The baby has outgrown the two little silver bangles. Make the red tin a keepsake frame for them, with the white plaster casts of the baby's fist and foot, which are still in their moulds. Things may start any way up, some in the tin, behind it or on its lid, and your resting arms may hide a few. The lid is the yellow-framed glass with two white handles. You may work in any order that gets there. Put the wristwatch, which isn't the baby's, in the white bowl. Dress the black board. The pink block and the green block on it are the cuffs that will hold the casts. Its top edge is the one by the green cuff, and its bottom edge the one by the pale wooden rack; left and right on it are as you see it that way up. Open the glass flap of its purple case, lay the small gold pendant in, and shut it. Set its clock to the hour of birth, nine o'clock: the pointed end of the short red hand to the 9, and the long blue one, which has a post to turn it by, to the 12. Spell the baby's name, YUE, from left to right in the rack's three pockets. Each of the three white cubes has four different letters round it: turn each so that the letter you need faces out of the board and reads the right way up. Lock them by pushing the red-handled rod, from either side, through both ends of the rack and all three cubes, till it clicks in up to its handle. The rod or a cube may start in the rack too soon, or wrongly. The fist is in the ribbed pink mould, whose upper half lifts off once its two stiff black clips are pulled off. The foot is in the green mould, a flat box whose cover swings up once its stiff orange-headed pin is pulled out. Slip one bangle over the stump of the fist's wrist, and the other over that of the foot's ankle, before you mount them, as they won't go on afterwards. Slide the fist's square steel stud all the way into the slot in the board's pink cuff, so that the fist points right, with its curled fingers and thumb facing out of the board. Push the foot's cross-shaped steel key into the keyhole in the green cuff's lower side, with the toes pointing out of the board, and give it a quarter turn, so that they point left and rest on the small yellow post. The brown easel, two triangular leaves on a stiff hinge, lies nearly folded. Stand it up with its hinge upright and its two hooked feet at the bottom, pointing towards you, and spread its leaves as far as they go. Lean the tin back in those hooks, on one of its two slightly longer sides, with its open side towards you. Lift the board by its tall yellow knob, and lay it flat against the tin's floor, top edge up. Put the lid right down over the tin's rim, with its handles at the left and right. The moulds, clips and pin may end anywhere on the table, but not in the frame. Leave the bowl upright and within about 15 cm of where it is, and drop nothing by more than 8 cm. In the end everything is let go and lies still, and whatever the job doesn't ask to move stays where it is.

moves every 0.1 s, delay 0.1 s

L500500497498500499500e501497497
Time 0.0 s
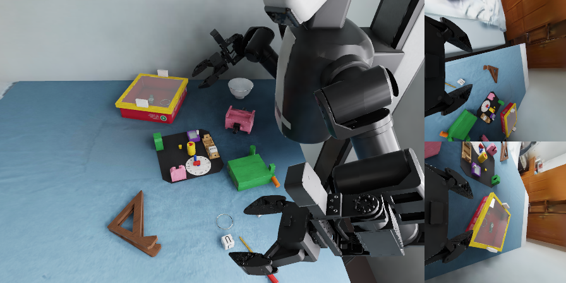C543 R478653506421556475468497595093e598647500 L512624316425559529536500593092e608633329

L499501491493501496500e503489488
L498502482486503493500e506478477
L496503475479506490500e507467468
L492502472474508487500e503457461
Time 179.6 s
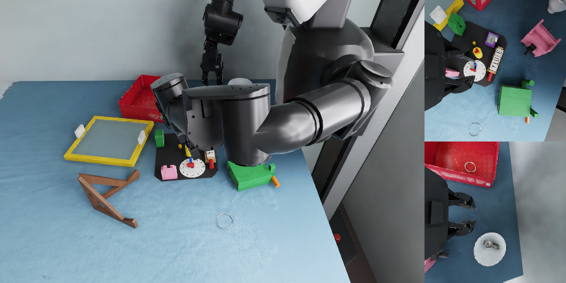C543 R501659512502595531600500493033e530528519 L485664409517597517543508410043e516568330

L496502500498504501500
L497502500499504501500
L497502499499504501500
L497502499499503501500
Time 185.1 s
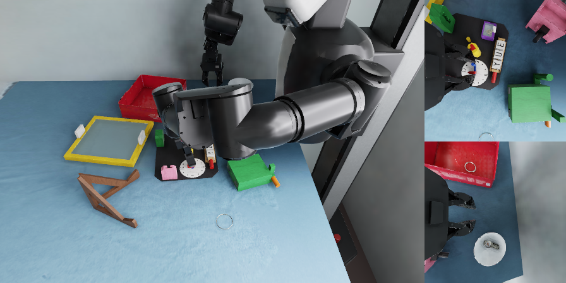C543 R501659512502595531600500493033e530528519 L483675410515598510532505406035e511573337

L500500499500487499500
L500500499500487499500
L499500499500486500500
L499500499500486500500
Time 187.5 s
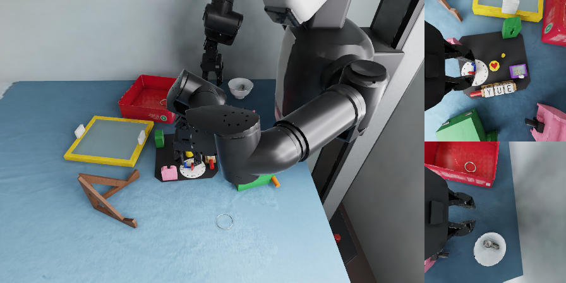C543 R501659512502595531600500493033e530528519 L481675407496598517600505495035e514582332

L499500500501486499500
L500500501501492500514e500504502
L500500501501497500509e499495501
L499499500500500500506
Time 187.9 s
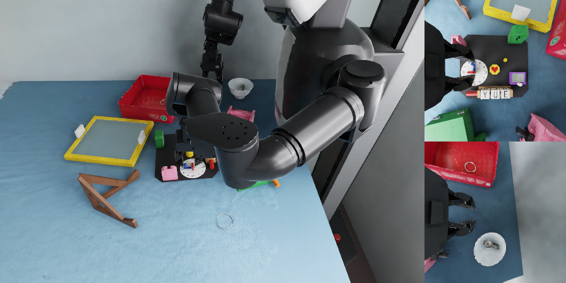C543 R501659512502595531600500493033e530528519 L481675407494598517599504511040e514588333

L497499499
L498499500
hold
L498493500
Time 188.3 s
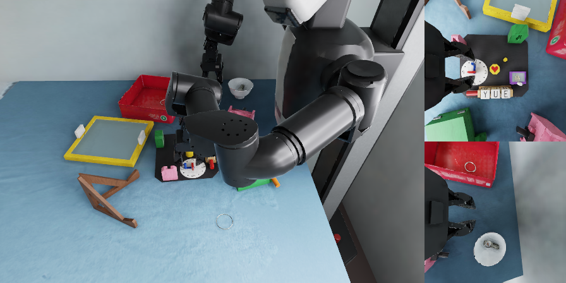C543 R501659512502595531600500493033e530528519 L481675407494598517599504511043e514586333

L499487500
L498483501
L498487501e498482500
L498487500e498478501
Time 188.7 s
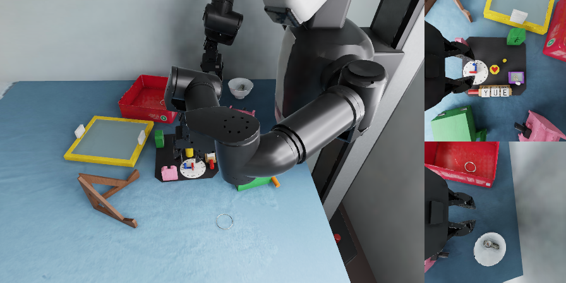C543 R501659512502595531600500493033e530528519 L481672406494598517599504511043e514585333

L496485497
L497484499
L499487500
L499493501e499486501
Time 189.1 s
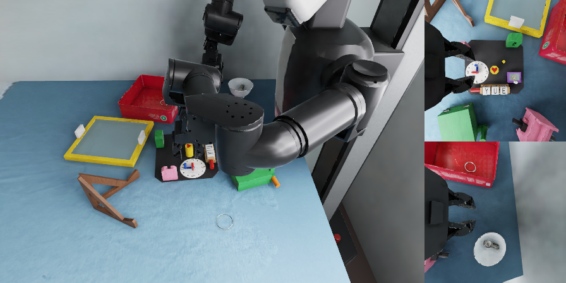C543 R501659512502595531600500493033e530528519 L481666406494598517599504511043e513578333

L499497500e499488501
L497499498
L498499500
hold
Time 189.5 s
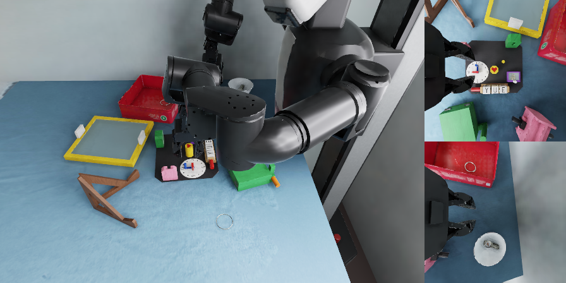C543 R501659512502595531600500493033e530528519 L481665406494598517599504511043e514575333

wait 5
L502501503502501500500e502501497
L508503511507503500500e506504489
L518504519513507500500e512508480
L530504526517511499500e518511472
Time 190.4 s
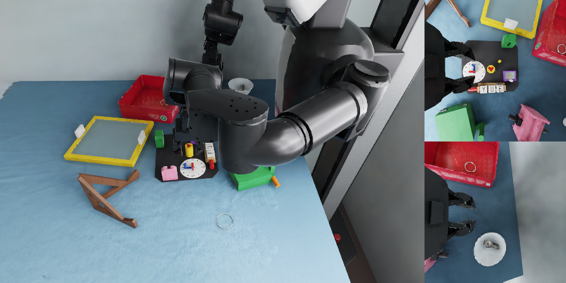C543 R501659512502595531600500493033e530528519 L481665409493597522599505510043e514575331

L542499529519514498500e522512470
L551493529520515498500e525512470
L554488525519514498500e525510472
L548487518515512498500e521508478
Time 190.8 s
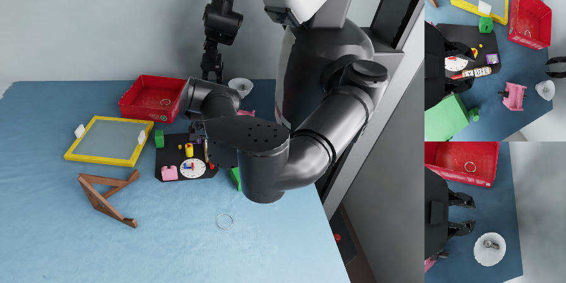C543 R501659512502595531600500493033e530528519 L498662424501586552599505490043e523580319

L532491510509508498500e514505487
L515497503503503499500e506502495
L505501500
L502501499
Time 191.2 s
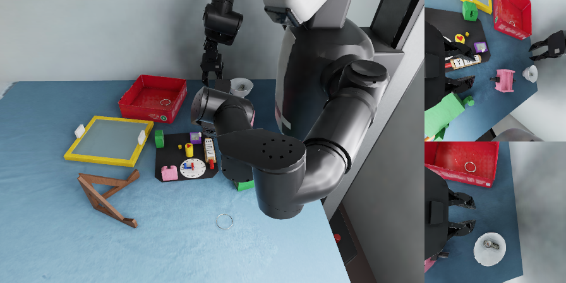C543 R501659512502595531600500493033e530528519 L508659428508579561598505481043e529581314

L502501499
L502501499
L502501499
L502501499
L502501499
L502501499
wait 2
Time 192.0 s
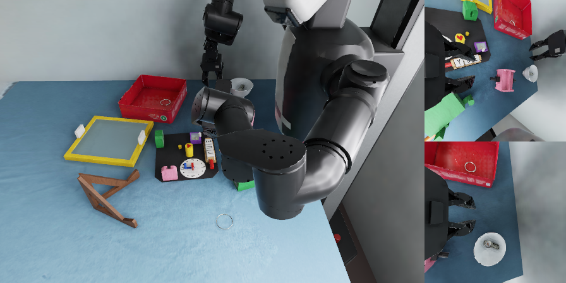C543 R501659512502595531600500493033e530528519 L509659428508579560598505481043e529582314

hold
L504503506502502499500e498504502
L513507522507504496500e495513506
L524511537512507494500e491523512
L532512543514508493500e491529515
L534511538513508492500e493528514
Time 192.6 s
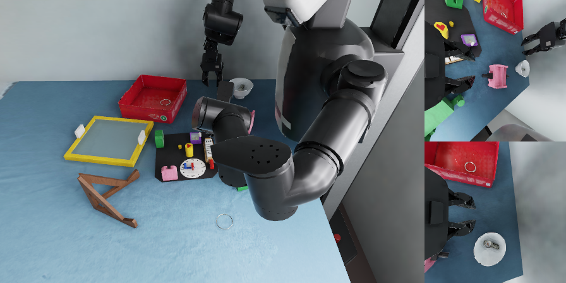C543 R501659512502595531600500493033e530528519 L515661439516571569597503474043e527587317

L524507526509505494500e496520510
L510504510504502498500e499509504
L501501503
hold
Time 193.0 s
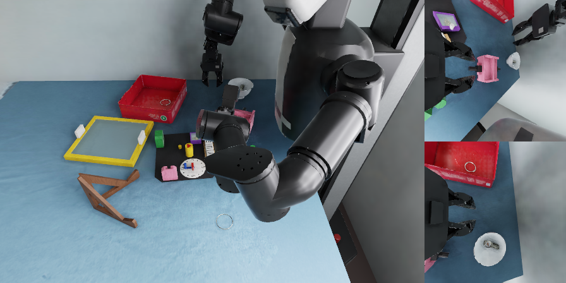C543 R501659512502595531600500493033e530528519 L524663447525561575595500468043e525594320

L498501500
L498500500
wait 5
L500503504500499500521
L502506507500500500521
L505507508499501499516
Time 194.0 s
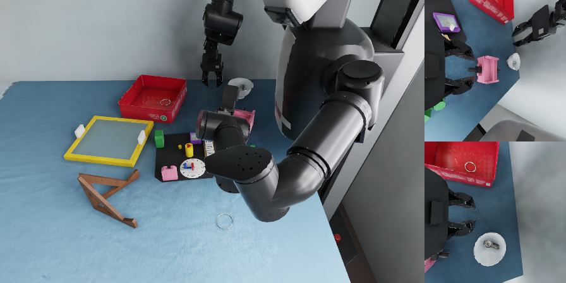C543 R501659512502595531600500493033e530528519 L523664448524561575595501469047e525594320

L504506505499500500506
L504505505
L505505505
L505505506
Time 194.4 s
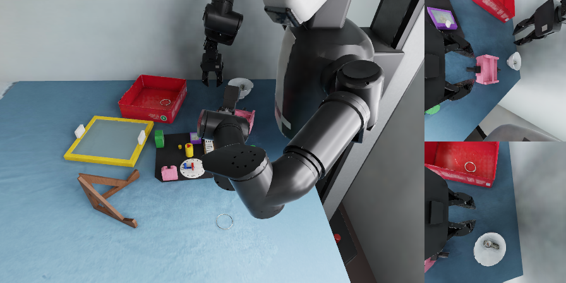C543 R501659512502595531600500493033e530528519 L524666451524562575595500469064e523596323

L503505505
L502503503
L502503502
L502504503
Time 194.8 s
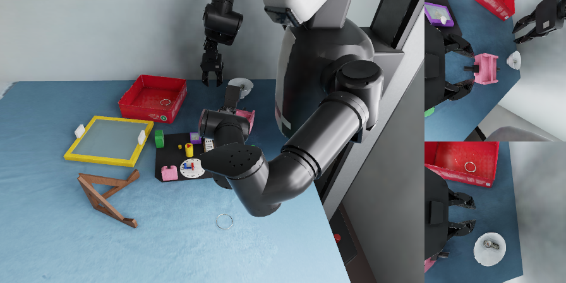C543 R501659512502595531600500493033e530528519 L525667452525562575595500469064e522597325

L502505503
L502504503
L502504503
L502503502
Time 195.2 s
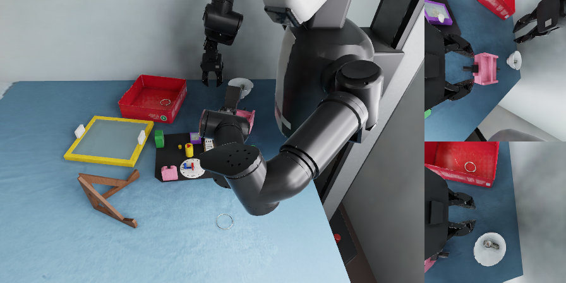C543 R501659512502595531600500493033e530528519 L525668454524562575595500469064e522598326

L502503502
L501503502
L501503502
L501503502
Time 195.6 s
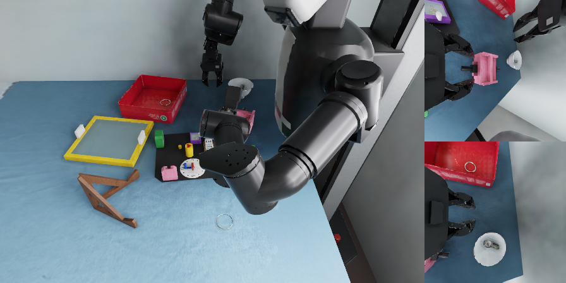C543 R501659512502595531600500493033e530528519 L526669455525562575595500469064e521599327

L502503502
L502503501
L501503501
L501503502
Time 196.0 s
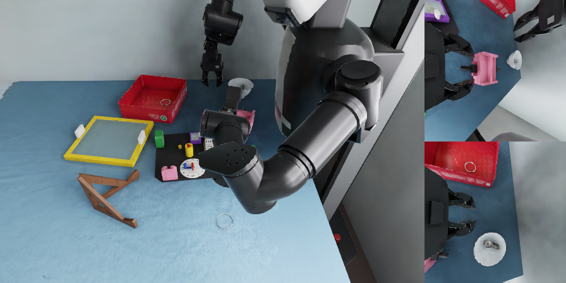C543 R501659512502595531600500493033e530528519 L526669455525562575595500469064e521599327

L502502502
L502502502
L502503502
L502503502
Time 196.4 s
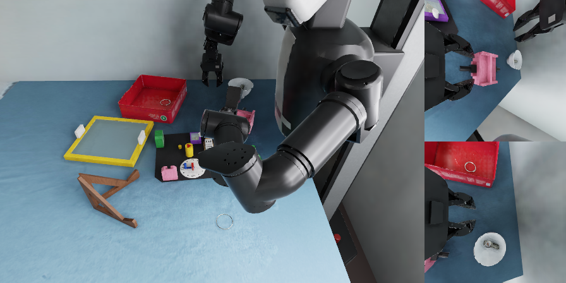C543 R501659512502595531600500493033e530528519 L526670456524562575595500469064e521600328

L501502501
L501501500500501500460
L500501500500501500460
L501501500500500499460
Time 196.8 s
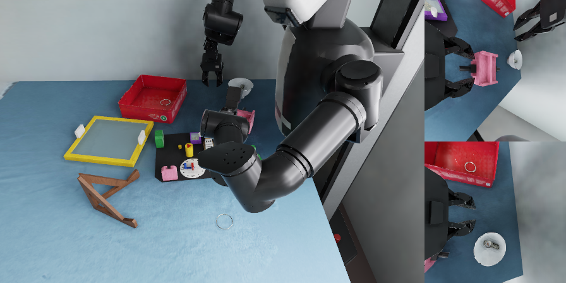C543 R501659512502595531600500493033e530528519 L526670456525562575595500468056e521600328

L500501500500500500460
L500501500500500500460
L500501500500500500460
hold
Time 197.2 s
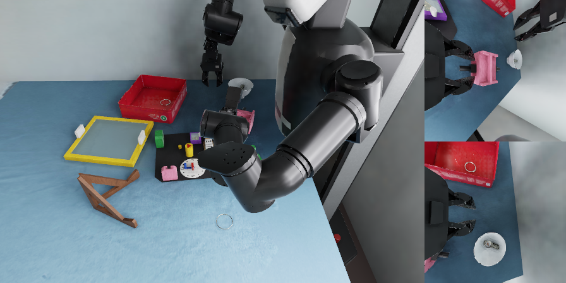C543 R501659512502595531600500493033e530528519 L526670456525562575595500468048e520600329

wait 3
L496501504500499500490
L491501508500497500490
L488501510500496500490
L488501509499497500490
L487501509499497500490
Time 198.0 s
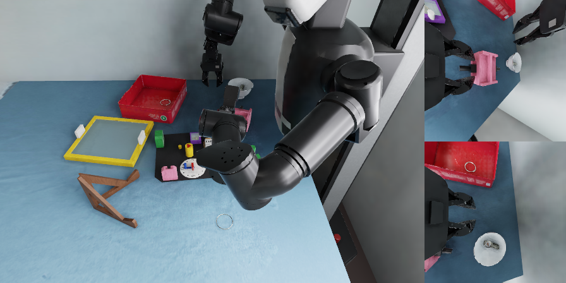C543 R501659512502595531600500493033e530528519 L524670459523561576596500471048e520601330

L486501509500496500490
L486501509500496500490
L487501509499497500490
L487501510499497500490
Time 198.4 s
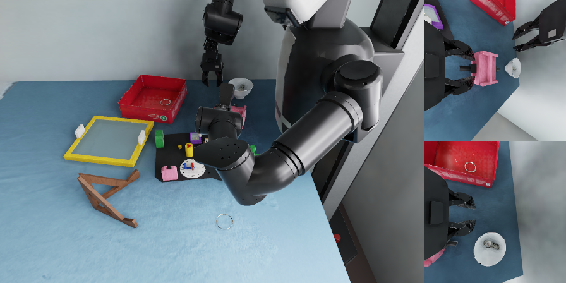C543 R501659512502595531600500493033e530528519 L520670463520561577597500475048e518602333

L487501510500496501490
L487500509500496501490
L487501509500497500490
L486501509499497500490
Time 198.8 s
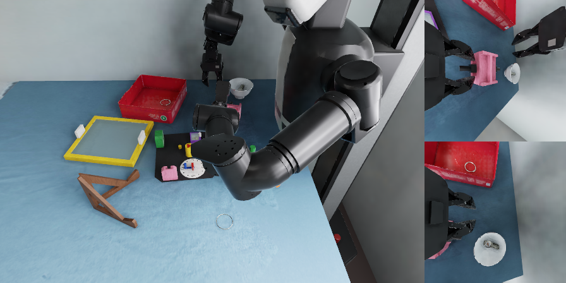C543 R501659512502595531600500493033e530528519 L515670467517561577598500479048e516603337

L487500510499496500490
L487500509500496500490
L488500509500497500490
L492500506
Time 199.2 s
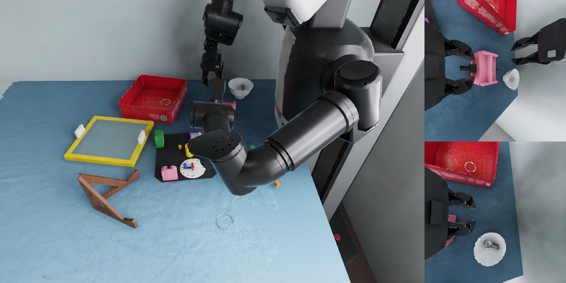C543 R501659512502595531600500493033e530528519 L510670471513561578599500484048e515604341

L493500505500498500490
L492500506
L491500507500497500490
L492500507
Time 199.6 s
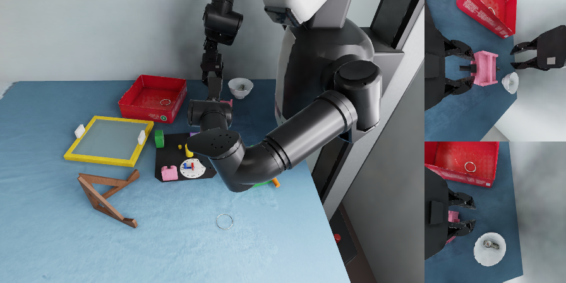C543 R501659512502595531600500493033e530528519 L507670473512561578599500485048e514604343

L493500506500498500490
L493500505
L495500504499498500490
L495500503
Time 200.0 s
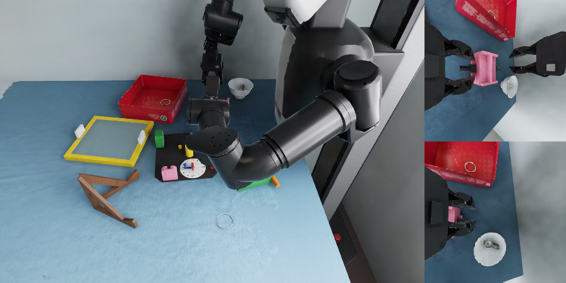C543 R501659512502595531600500493033e530528519 L504670476509561579599500489048e513605345

L496500503
L495500503500499500490
L495500503
L495500502500498500490
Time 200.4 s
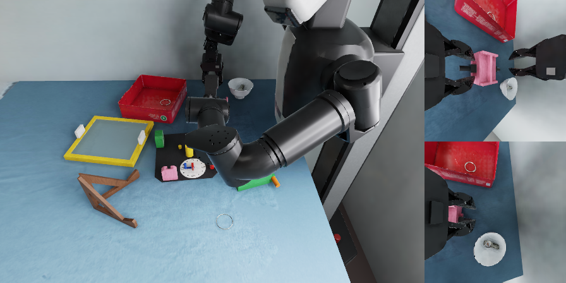C543 R501659512502595531600500493033e530528519 L503670477508562578599500490048e513605347

L496500502
L497500502
L497500502
L497500502
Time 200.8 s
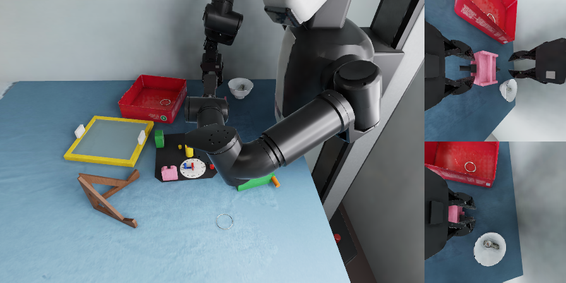C543 R501659512502595531600500493033e530528519 L501670478507561579600500491048e513605348

L497500502
L497500502500499500490
L497500501
L497500501
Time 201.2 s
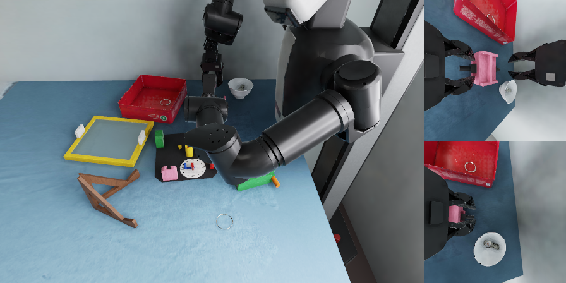C543 R501659512502595531600500493033e530528519 L501670479507561579600500491048e513605348

L497500502
L497500502500498500490
L497500502
L498500501
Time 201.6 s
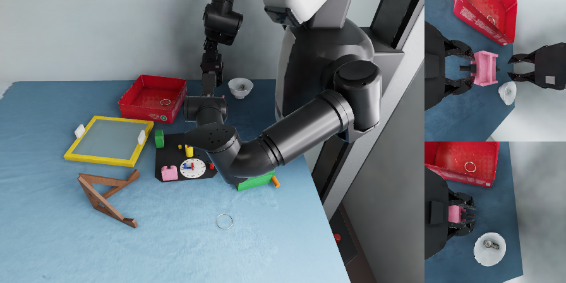C543 R501659512502595531600500493033e530528519 L500670479506561579600500493048e512605349

L498500501
hold
hold
hold
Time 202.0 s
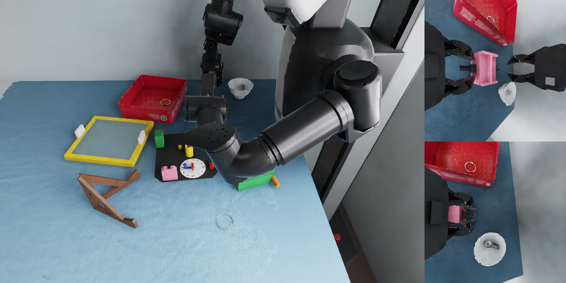C543 R501659512502595531600500493033e529529519 L499671480505561579600500493048e512605349

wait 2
R501510494
R501517490
R502518490
R501515494
R501513496
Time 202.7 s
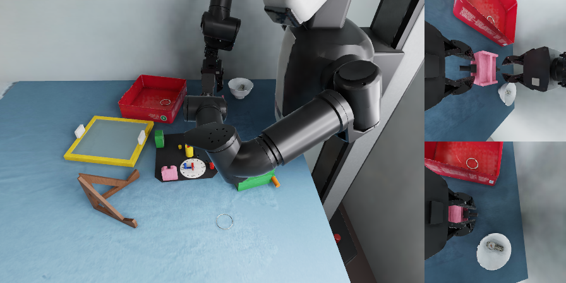C543 R501665509502595531600500494033e525532517 L499670480505561579600500493048e512605349

R501511498
R500507499
R500505500
R500505500
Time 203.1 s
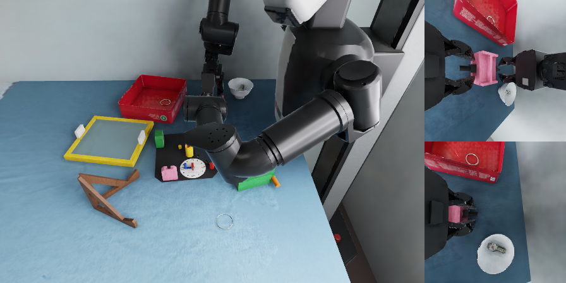C543 R502668508502595531600500494033e522535516 L499670480505561579600500493048e512605349

R500506501
R500506501
R500505501
R500504501
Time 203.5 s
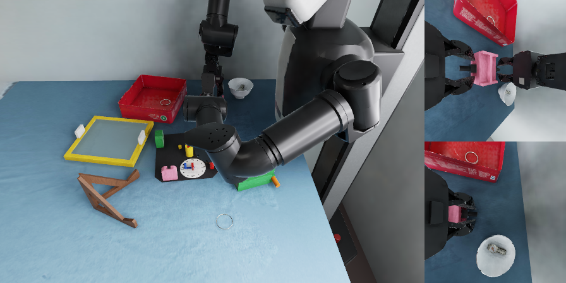C543 R502670509502595531600500494033e521537516 L499671480505561579600500493048e512605349

R500504501
R500503501500501500468
R500501500500501500468
R499500500500500500478
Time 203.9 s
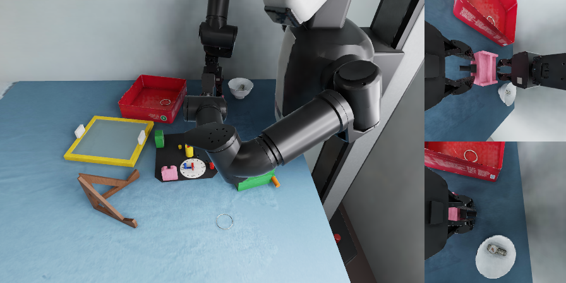C543 R502672509502595531600500493019e520537516 L499670480505561579600500493048e512605349

R500500500500500500487
R500500500500500500486
R500500500500500500486
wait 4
R500500503
R501500507
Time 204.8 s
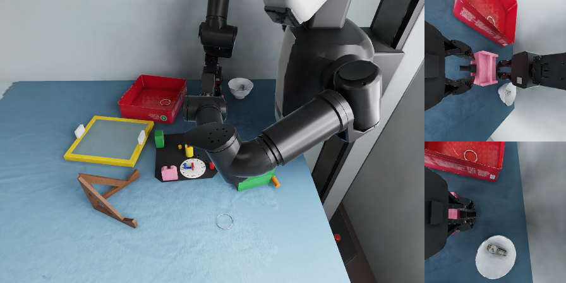C543 R501672509502595531600500493015e520537516 L499670480505561579600500493048e512605349

R501500513
R502500519
R503503517
R502506511
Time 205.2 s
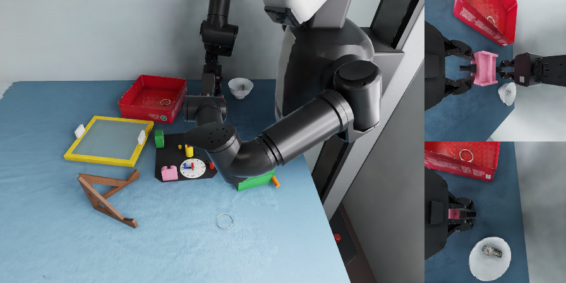C543 R502672514502595531600500494015e522538519 L499670480505561579600500493048e512605349

R501511505e499513511
R501516502e495517509
R501513498
R500507499
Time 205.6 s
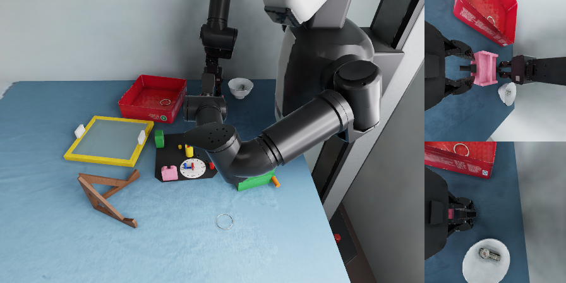C543 R502676516502595531600500493015e521541522 L499670480505561579600500493048e512605349

R499502500500500500514
R500501500500500500511
R500500500500500501508
hold
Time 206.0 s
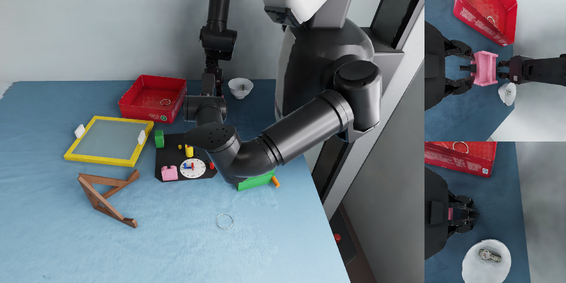C543 R502677516503595531600499493022e521543522 L499670480505561579600500493048e512605349

hold
hold
hold
R499490498
R499481496
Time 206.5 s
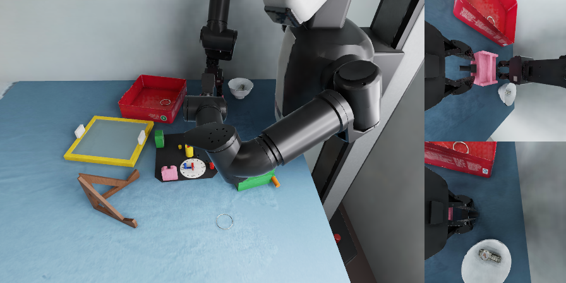C543 R502677516502595531600500493023e521542522 L499670480505561579600500493048e512605349

R498477495
R498477496
R498486498
R498495499
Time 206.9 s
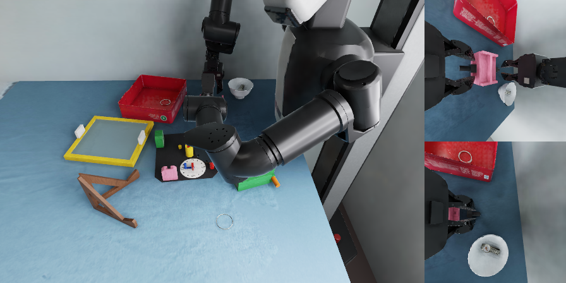C543 R502669514502595531600500493023e525537522 L499670480505561579600500493048e512605349

hold
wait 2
R499494512504507502500
R499488524508514504500
R496485525509516505500
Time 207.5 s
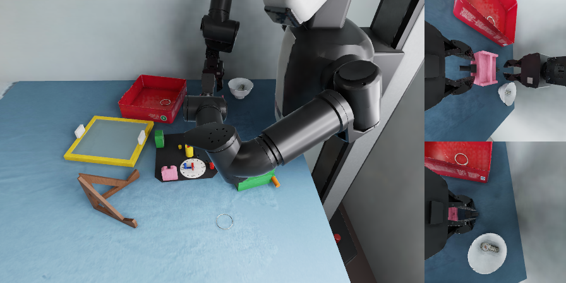C543 R502667516503594533599501489023e525536522 L499670480505561579600500493048e512605349

R495485522508516506500
R494486517507516506500
R495486514506517506500
R495485509505517506500
